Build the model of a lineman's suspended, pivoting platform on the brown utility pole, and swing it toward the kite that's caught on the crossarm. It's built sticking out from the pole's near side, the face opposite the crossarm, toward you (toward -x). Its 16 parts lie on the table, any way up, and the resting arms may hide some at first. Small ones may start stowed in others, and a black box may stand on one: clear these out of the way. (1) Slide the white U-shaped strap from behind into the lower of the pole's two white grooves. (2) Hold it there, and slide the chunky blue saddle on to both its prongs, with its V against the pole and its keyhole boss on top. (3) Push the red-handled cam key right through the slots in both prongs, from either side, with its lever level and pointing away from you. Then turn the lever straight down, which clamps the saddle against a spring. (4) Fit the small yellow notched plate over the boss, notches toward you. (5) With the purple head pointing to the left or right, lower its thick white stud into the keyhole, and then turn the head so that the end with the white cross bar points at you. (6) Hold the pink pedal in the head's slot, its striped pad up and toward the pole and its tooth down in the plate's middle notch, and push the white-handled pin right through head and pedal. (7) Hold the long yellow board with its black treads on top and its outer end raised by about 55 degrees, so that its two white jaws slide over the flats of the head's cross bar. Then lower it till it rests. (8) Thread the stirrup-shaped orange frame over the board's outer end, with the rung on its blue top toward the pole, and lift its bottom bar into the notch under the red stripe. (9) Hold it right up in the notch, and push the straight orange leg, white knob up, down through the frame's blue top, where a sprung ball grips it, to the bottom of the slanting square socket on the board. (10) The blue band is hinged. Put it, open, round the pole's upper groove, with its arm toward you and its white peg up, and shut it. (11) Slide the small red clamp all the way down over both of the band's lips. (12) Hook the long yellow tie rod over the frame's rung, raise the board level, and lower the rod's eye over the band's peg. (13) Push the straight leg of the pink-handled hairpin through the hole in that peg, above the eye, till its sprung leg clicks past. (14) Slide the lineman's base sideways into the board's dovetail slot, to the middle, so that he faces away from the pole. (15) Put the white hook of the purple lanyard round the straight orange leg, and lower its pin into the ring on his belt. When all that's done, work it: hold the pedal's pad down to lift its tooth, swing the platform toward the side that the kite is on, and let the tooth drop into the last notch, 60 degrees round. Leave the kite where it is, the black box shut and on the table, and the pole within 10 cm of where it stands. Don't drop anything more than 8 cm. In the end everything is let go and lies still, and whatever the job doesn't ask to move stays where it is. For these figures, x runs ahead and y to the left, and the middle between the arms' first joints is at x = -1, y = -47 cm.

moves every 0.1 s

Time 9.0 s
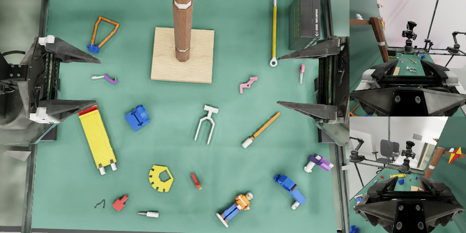C580 R542626289400499500501479598074 L459624289600503501501496400073

R491511494495498497500
R483521488491497493500
R483521488492497493500
R483524487492498493500
R482526488491499492500
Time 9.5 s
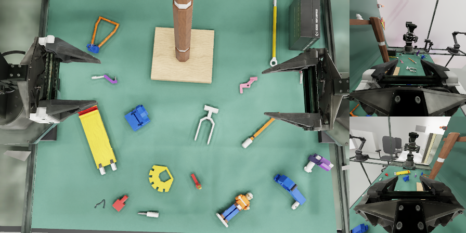C580 R536635285400509497496490599074 L459624289600503501501496400073

R480531485490499490500
R486520490493500494500
R487520492495502494460
R487524492495503493460
R486531489494503491471
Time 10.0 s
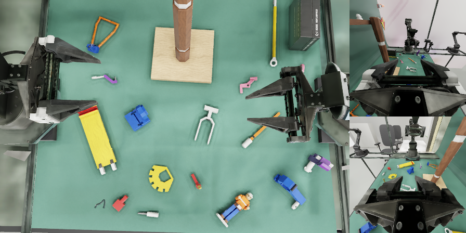C580 R532650281403524497497501600038 L459624289600503501501496400073

R489519492495502495490
R491519494496503495500
R492524496497505494500
R492532495497505492500
R493520495498504495500
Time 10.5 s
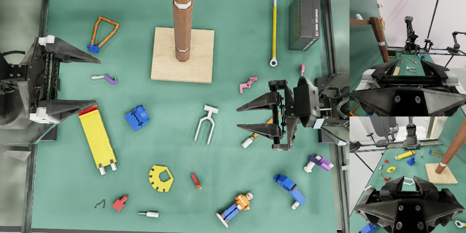C580 R530664278407537501504506600032 L459624289600503501501496400073

R495521501499505494500
R496524504499507494500
R498532506500509492500
R498521504500507496500
R500518505500506497500
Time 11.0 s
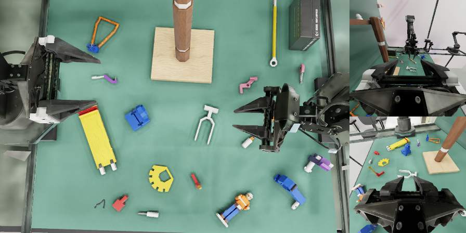C580 R530678281413548511515505599032 L459624289600503501501496400073

R501518508501507496500
R502519508501507496500
R501515506501506497500
R499507504500504499500
R499504503500503500500
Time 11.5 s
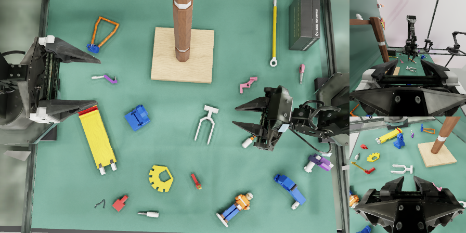C580 R532686284418554519524502597032 L459624289600503501501496400073

R499504503500503500500
R499503503
R500503503500502500500
R500503503501502500500
R500503503501503500500
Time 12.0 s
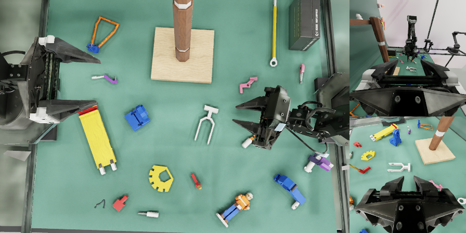C580 R534690286421556523529501596032 L459624289600503501501495400073

R500503503501502500500
hold
R499498500
R498496500
R497496500
R498497499
R498496499
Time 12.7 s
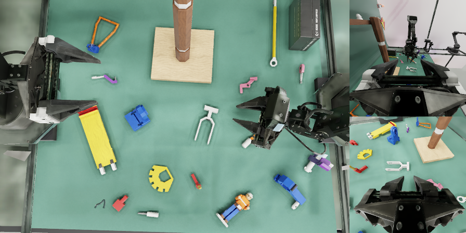C580 R534691287421557525530499595032 L459624289600503501501496400073

R498497500
R498497499
R498497500
R499497500
R499498500
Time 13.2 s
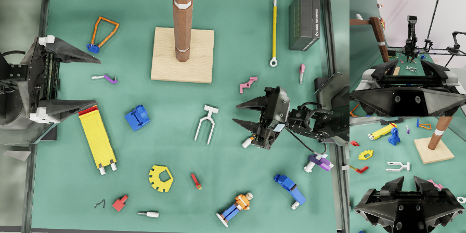C580 R534690286421556525529500596032 L459624289600503501501496400073

hold
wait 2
R492504503
R484509506499501500500
R479512509
R481513509
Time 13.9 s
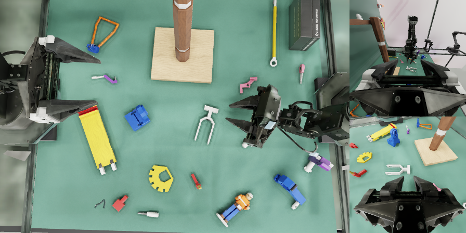C580 R528693288421556524530501595032 L459624289600503501501496400073

R485510506
R488508505
R490508505
R491507505
R492507505
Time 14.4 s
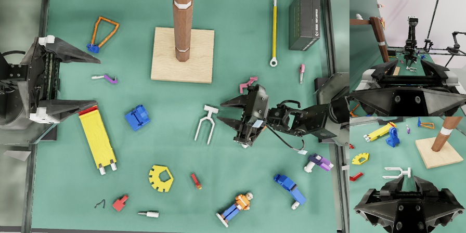C580 R523696289421556524530501595032 L459624289600503501501496400073

R494505504
R494506504
R494506505
R494505504
R497503504500501500492
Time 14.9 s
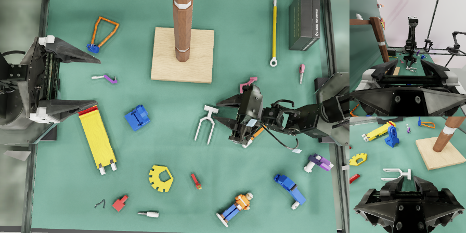C580 R521697290421556524530501595030 L459624289600503501501496400073

R499502503500501500492
R500501503
R500501503
R500502502
R500501502
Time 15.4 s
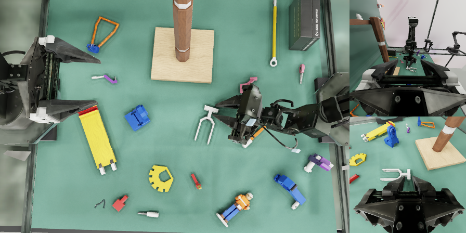C580 R521698290421556525530501595024 L459624289600503501501496400073

hold
hold
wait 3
R500500500500500500485
R500500499500500500485
R500500500500500500492
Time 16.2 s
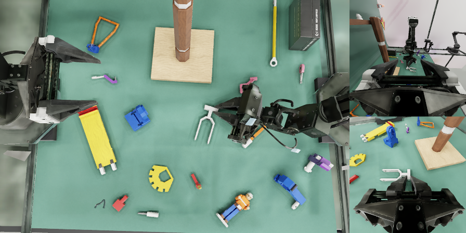C580 R521698290421556525531501595011 L459624289600503501501496400073

hold
hold
hold
R499500499500499500495
R500500500500500500495
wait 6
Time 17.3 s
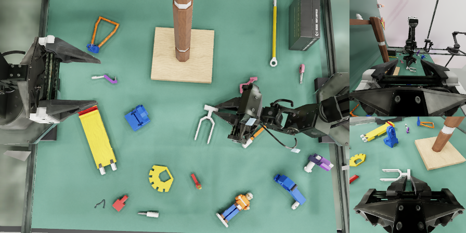C580 R521698290421556525531501595010 L459624289600503501501496400073

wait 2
R500490500 L504508508504499502500
R500490500 L505510510505500503500
R499481500 L509519519510499506500
R499483500 L507516516510499505500
R499484508501501498490 L509521520512499506500
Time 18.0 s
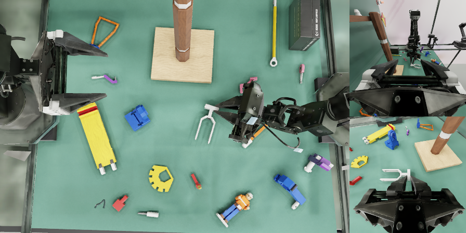C580 R521694291422557525530500595010 L462629294600508502502505400073

R498484516502502496490 L512524521513500507500
R496484518502503497491 L511524524512499507500
R497488527502504496490 L511523524511499507500
R497491535502504494490 L512522524512499506500
R497493540502505493491 L513520525512499506500
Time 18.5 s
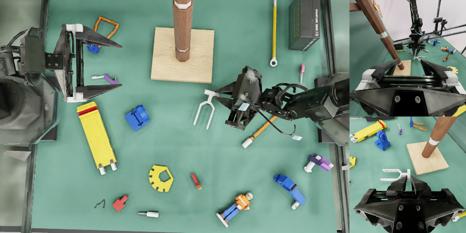C580 R521690302429563531534492594010 L467641303598520505500524403073

R497491540502504493491 L514520527512498506500
R498490540501503494491 L514522528512498506500
R498489537500503495491 L513519526511498505500
R500488538500502496491 L513519527510497505500
R500485537500501497491 L513520528511497506500
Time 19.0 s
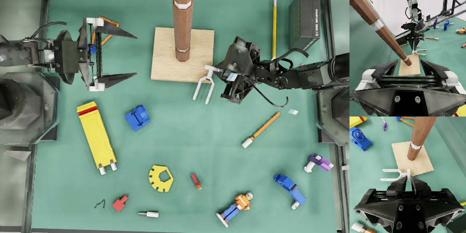C580 R521688319437570535536485592010 L473653313595530510496543410073

R500484536500500498491 L513518527511498505500
R501482535499499499491 L512517527511498505500
R502480536499498500491 L513518527511497505500
R502479536 L513518527511497505500
R502476536501498502490 L513518528511497505500
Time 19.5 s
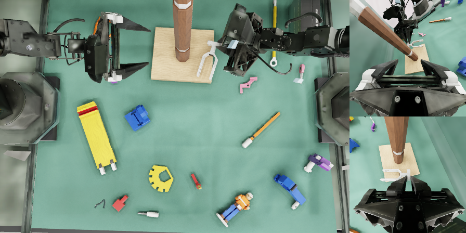C580 R523683335439572534533484593010 L479664323591538517490558419073

R500473536502497503491 L512518530511497505500
R500473534502496503491 L512517528510497504500
R496476535503495503490 L512517528511497504500
R492477537505493502490 L513517529512497504500
R492484527504495502490 L509511523508497503500
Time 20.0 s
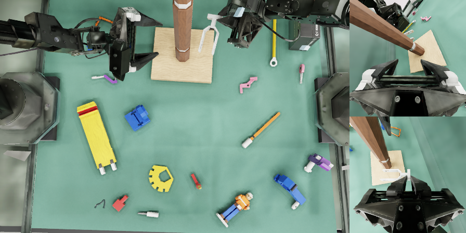C580 R522675350435569533526480594010 L484675333587544524484571431073

R488492528503494501490 L507508521507497502500
R482498530503491501490 L507508521508497502500
R485498523501494501490 L505504516505497501500
R482499520498495503490 L502497511502497499500
R477500517497493504490 L501493507501498498500
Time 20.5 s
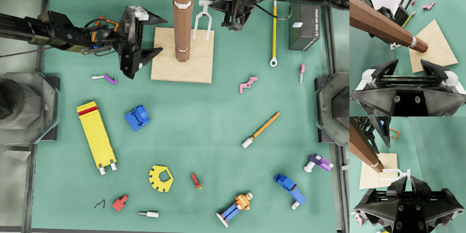C580 R516676360432568527516478596010 L487680338584546528481575436073

R479499515498493504490 L500491506501498498500
R481498511495495506490 L500491506501498498500
R481497506493496507490 L500491505500498497500
R481496504493497507490 L500492505
R487495504495498506490 L500492503
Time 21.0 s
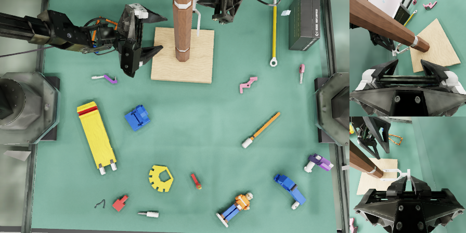C580 R508678363426565517511486599010 L486679339584545530483575436073

R489494501495499506490 L500494501
R490495499495499507490 L501497500
R489494499495498507490
R491494500495499506490
R492493499495499507490
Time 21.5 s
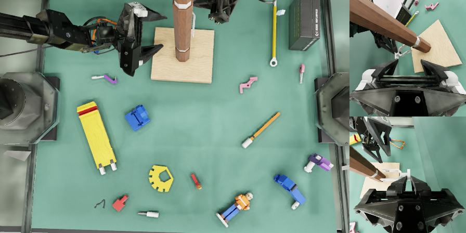C580 R505679362422562511509495599010 L487678339585544530484575436073

R492493498496499508490
R492494497495498508490
R495494498496499506490
R497493500499500504490
R497492501500500503490
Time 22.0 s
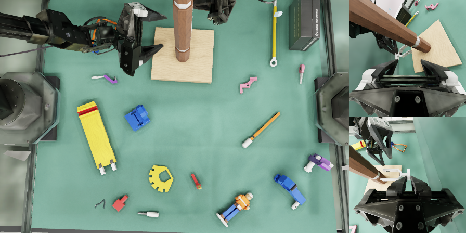C580 R503679361418557507508500600010 L487678339585544530484575436073

R498493500
R498493499
R499494500
R499494500
R499494501
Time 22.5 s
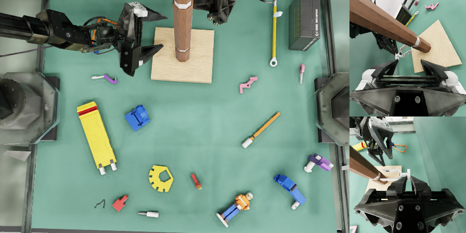C580 R503679361418557506508501600010 L487678339585544530484575436073

R499495501
R499495501
R499496501
R499496501
R499497500
R500497500
R500497500
hold
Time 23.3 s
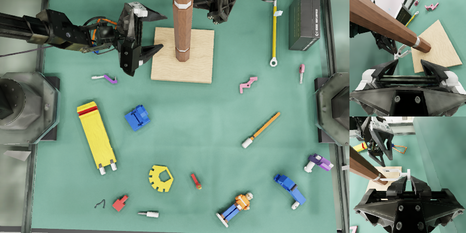C580 R503678361417556507508500600010 L487678339585543530484575436073

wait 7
R500501498
R499501497
R499501496
R499501496
R499502494
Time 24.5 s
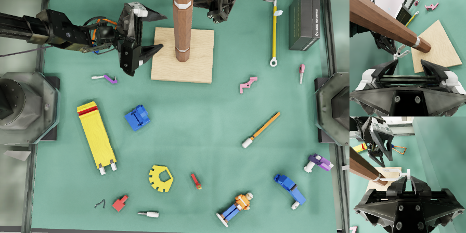C580 R503677362417555508509500600010 L487678339585543530484575436073

R500503493
R500503493498500500490
R500504492
R501505491
R501505491
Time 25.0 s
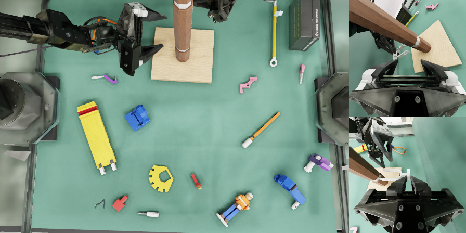C580 R503676362417555508510500600010 L487678339585543530484575436073

R501505490
R500505490
R500506490
R500506491
R499505492
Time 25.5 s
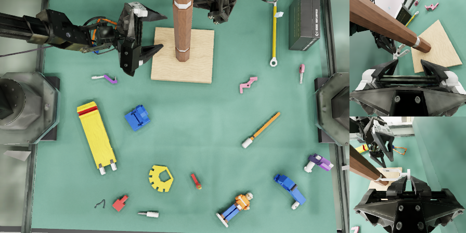C580 R503676361417555508509500600010 L487678339585543530484575436073

R500506493
R500506492
R500504494
R499502496
R500502498
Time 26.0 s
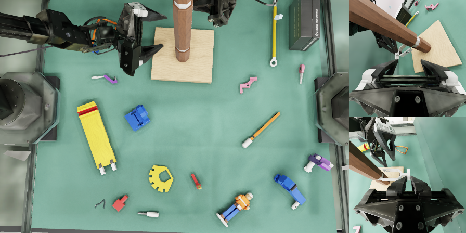C580 R503677359417555507509501600010 L487678339585543530484575436073

R501502500
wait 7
R500501498
R500500497
R499500496
R498499495
R498498494
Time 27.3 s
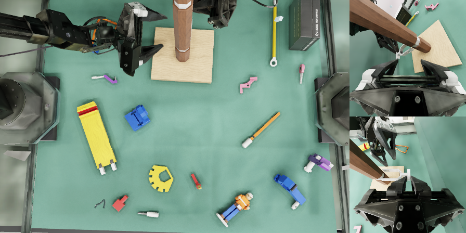C580 R503678358417556507509502600010 L487678339585543530484575436073

R499497495
R498497494
R498497494
R497497493
R498498493
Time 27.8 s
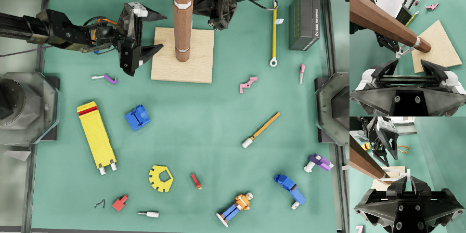C580 R503678356417556507509501600010 L487678339585543530484575436073

R498499492
R498498493
R498499494
R498499497
R499498498
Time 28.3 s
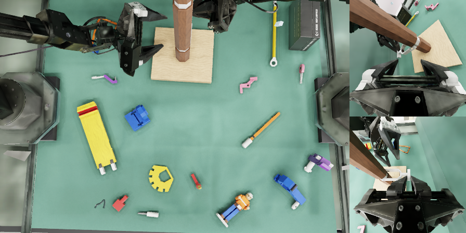C580 R503678355417556507509501600010 L487678339585543530484575436073

R499498499
R498499498
R498498498
R499498498
R499498498
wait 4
R499500495
R498500489
R498500485
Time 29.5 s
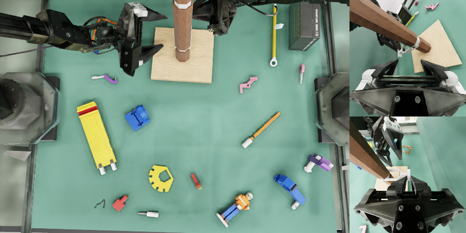C580 R503677352417556507508501600010 L487678339585543530484575436073

R498500484
R498500484
R499500487
R499500490
R499501492
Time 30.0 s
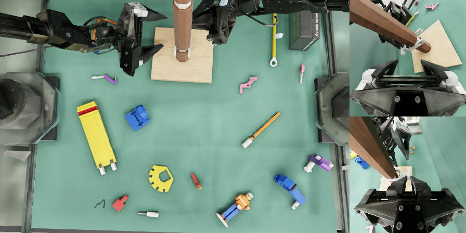C580 R502677346417556507509501600010 L487678339585543530484575436073

R499500492
R499500493
R499501492
R499500492
R499500495
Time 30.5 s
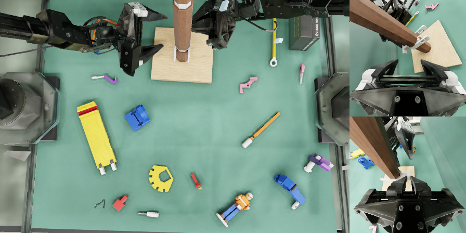C580 R502677343417556507509501600010 L487678339585543530484575436073

R500500497
hold
hold
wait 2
L496504502501498506500
L493509504501496512500
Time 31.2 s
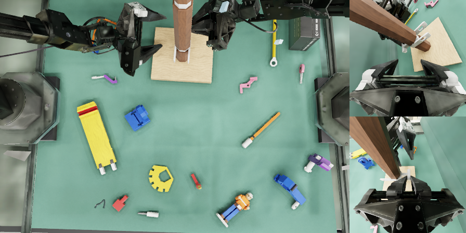C580 R502677343417556507509501600010 L485680340582547532482575436073

L490510505501495515500
L491508502500496514500
L491507499498497514500
L490506497497497514500
L491504493496499513500
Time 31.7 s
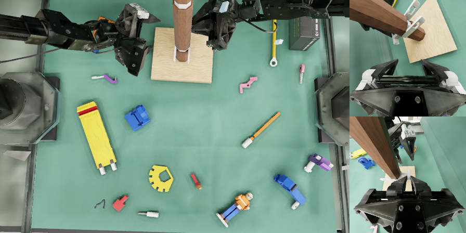C580 R502677343417556507509501600010 L480686341567566535468568434073

L492502490494499512500
L492501485493501512500
L492502480491502513500
L490503472489505514500
L488504468488506515500
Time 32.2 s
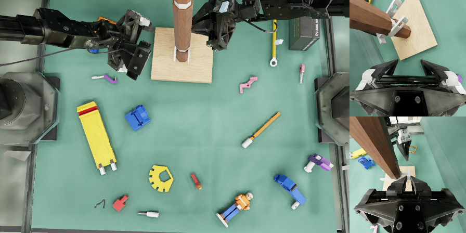C580 R502677343417556507509501600010 L474689333551582524454550427073

L491499463486509513466
L493496460485510511466
L495491457483511508479
L496488456483511506500
L499490470489508503500
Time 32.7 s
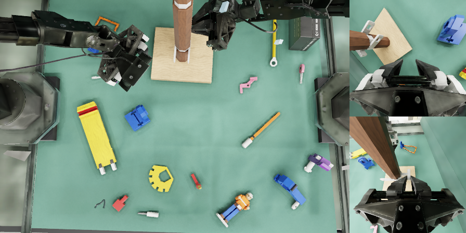C580 R502677343417556507509501600010 L470688317539592497437525426041

L500488470489509502500
L500485465487511502500
L500487471489509501500
L500485471489509500500
L500483470489510499500
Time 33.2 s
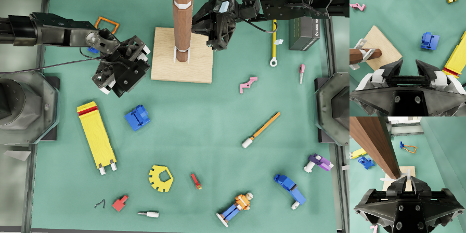C580 R502677343417556507509501600010 L469684305535591478428511432041

L500484472490510499500
L500483470489510499500
L499480469488511498500
L499480471489510498500
L500481474490509497500
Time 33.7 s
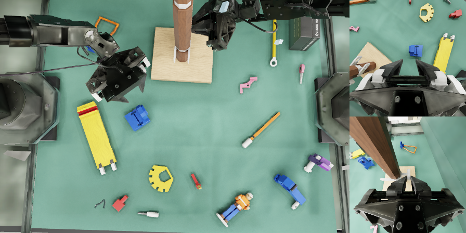C580 R502677343417556507509501600010 L468678294531586460419502441041

L501486483493506498500
L502491491496504498500
L502494495498503498500
L501495496
L501496497
